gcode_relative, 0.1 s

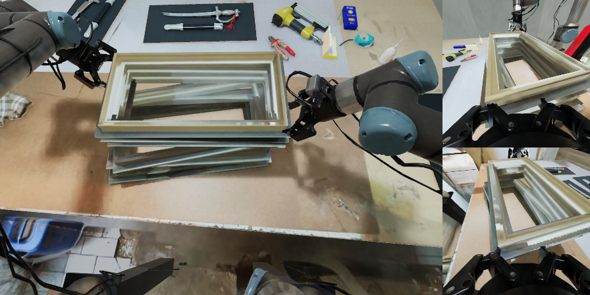R 519 -240 173, 14 54 -83, 97 -24 0, 88. L 659 282 172, -18 -71 -68, -97 25 0, 88. Camera 199 -75 735, 38 3 -93, 4 -100 -2

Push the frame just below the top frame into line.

T1 G91 G1 X-1.8 Y-9.3 Z-0.3
T2 G91 G1 X1.8 Y11.9 Z-0.4
